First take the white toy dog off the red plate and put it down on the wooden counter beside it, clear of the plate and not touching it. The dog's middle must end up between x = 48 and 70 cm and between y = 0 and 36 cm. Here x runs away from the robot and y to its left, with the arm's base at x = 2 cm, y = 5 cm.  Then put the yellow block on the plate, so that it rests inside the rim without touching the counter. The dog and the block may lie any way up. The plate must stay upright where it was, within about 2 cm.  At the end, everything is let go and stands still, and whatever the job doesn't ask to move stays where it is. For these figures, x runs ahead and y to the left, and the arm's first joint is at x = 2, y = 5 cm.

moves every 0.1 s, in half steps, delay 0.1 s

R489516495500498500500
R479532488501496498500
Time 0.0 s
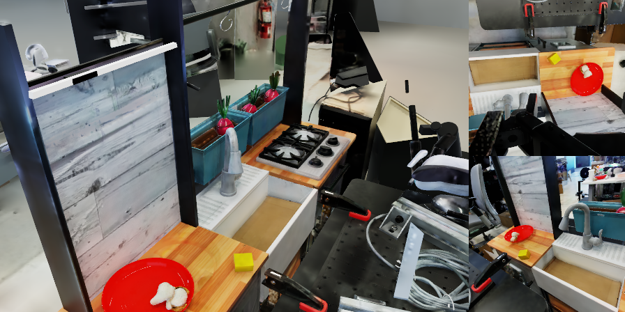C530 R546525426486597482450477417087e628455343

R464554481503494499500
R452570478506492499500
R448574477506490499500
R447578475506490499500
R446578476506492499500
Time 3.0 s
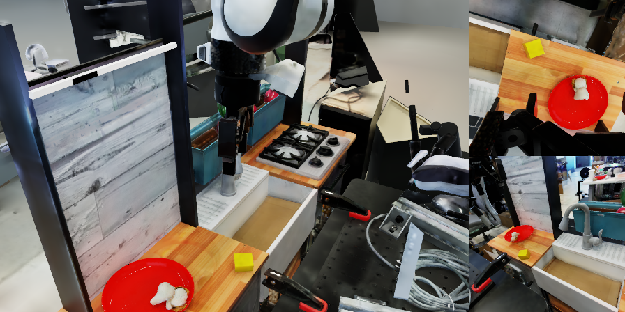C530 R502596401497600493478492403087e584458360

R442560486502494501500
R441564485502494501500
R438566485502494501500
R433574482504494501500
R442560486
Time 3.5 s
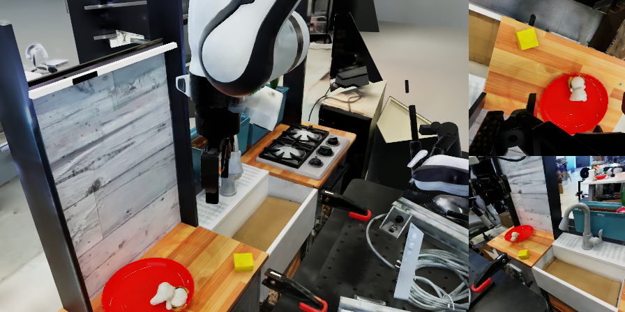C530 R494608397498600494484494401087e573464363

R441566485504494501500
R441570485504494501500
R436576484504492501500
R446564491504494501500
R444568490504494501500
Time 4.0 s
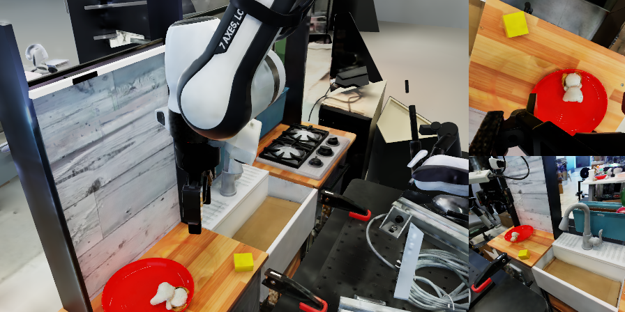C530 R487619393499600496488496401087e562470364

R443572491507494500500
R438580488507492500500
R448562492506494502500
R449566493504494501500
R453562495504496501500
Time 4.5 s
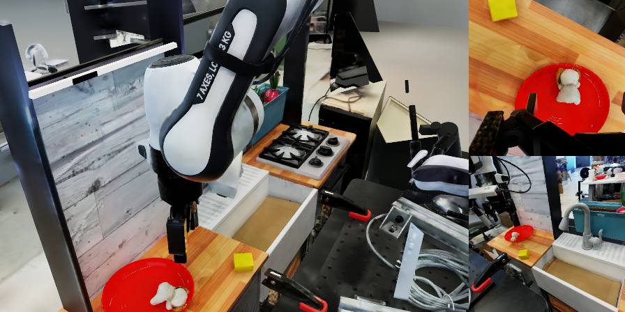C530 R480633389501600498494498400087e551481364

R455560496504496501500
R461546498
R465542498
R467536500
R468530501
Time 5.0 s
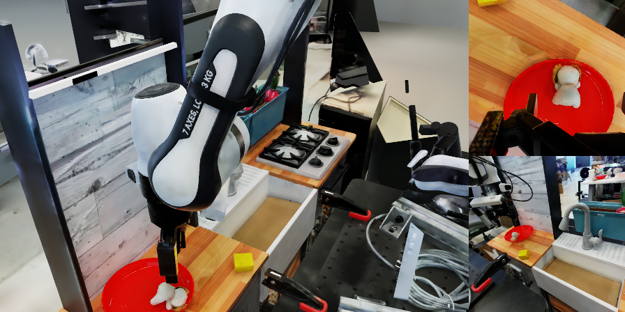C530 R475642387502600498496499400087e544489364

R470526502
R473524501
R477516502
R480516501
R480516501
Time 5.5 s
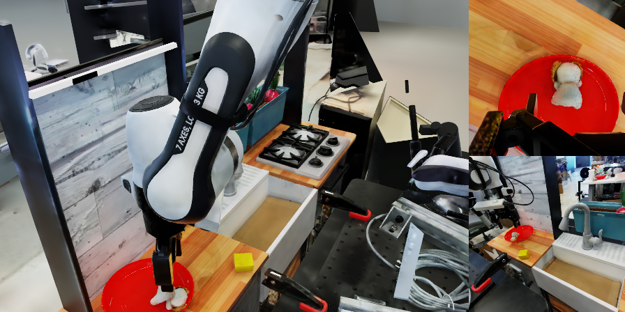C530 R473647386502600499496499400087e542493364

R478518500
R478516500
R480510501
R482506502
R483502503
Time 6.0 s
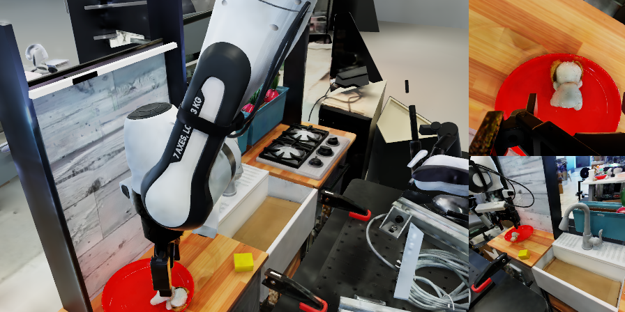C530 R472649386502600499496499400087e541495364

R486500503
R486500503
R489500502
R492502502
R496502502
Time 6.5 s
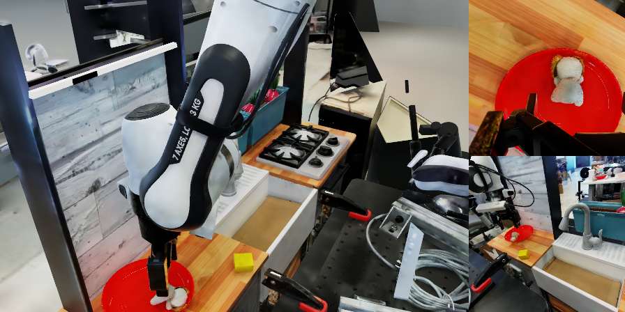C530 R471649386501600500496500400087e540496364

hold
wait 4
R502512501
R502524501500496500500
R500538500
R499546502
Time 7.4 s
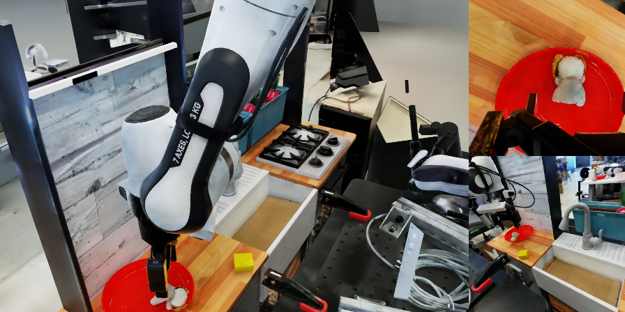C530 R471651386501600500496500400087e540497364

R497546501500494500500
R496536502
R495528504
R495522504
R495520504
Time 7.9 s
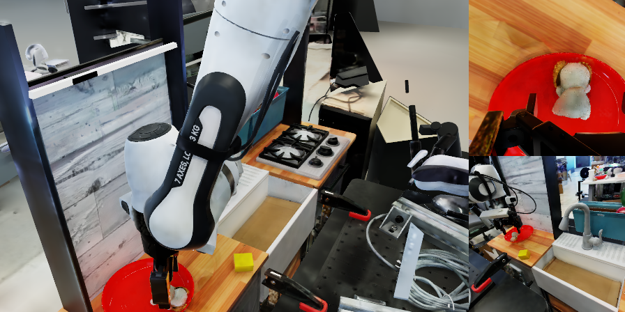C530 R471658386501600500497500400087e537502365

R496520502
R497516501
R499516502
R499518502
R498514503
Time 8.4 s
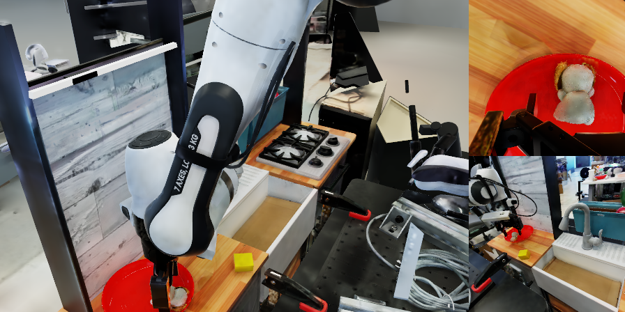C530 R471661387501600500497500400087e536505365

R498508503
R496504502
hold
hold
hold
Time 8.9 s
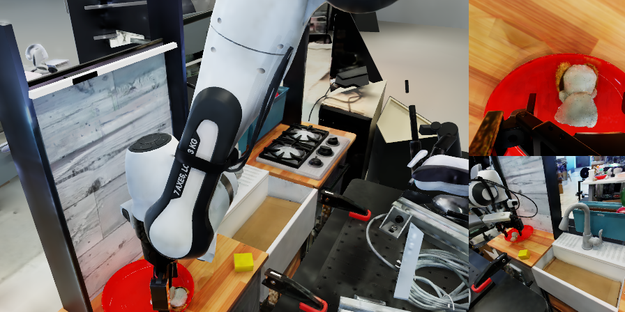C530 R470662387501600500497500400087e536506366

R502502501499496502460
R502502501499498502460
R503500499500498500460
R503500499500500500460
R501498498500500500460
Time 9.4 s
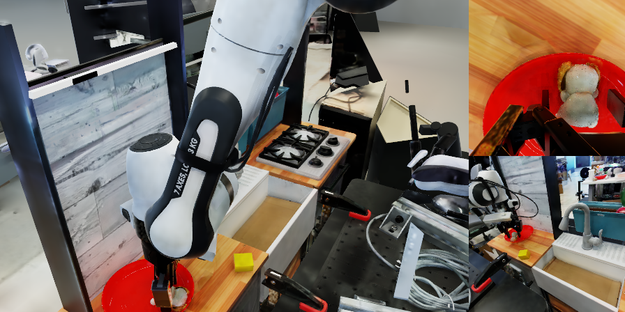C530 R470662387500600500499500400058e536506366

R501498498500500500460
R501498498500500500460
R501498498500500500467
R501498498500502500469
R501498498500502500470
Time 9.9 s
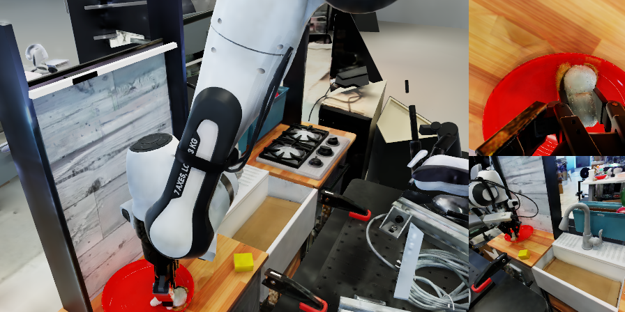C530 R470662387500600500499500400030e536506366

R501498498500502500470
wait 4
R501478498
R501458498
R512426515
R526398534
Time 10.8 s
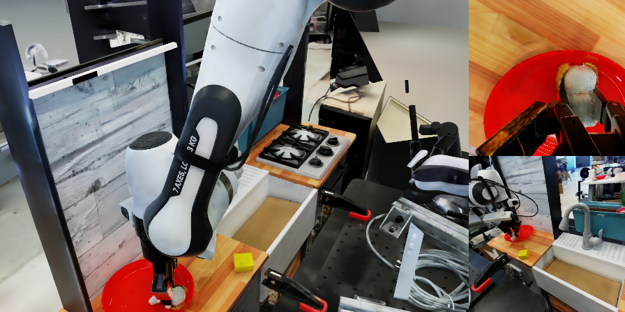C530 R469661387499600500499500400029e537505366

R545412559
R562434577
R571462588497498493490
R563482571497498493490
R560492569497496493490
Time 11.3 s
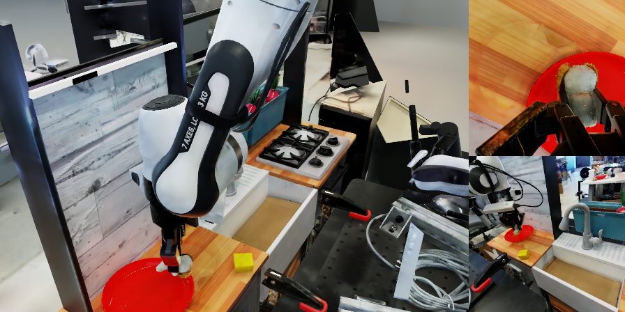C530 R474650399498600501497501400029e542496370

R555494565498496496490
R555494572498496496490
R543492558
R536510550
R530526539
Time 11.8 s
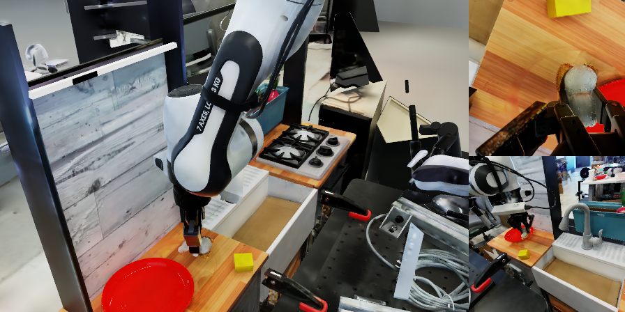C530 R483650412500600500497500400029e545496377

R525538531
R517538521
R507542514
R498540511
R490538508
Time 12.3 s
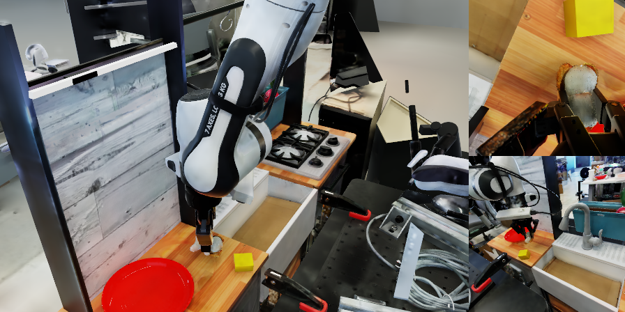C530 R488655416501600500497500400029e545498380

R490536508
R489534509
R489526509
R489526509
R489524509
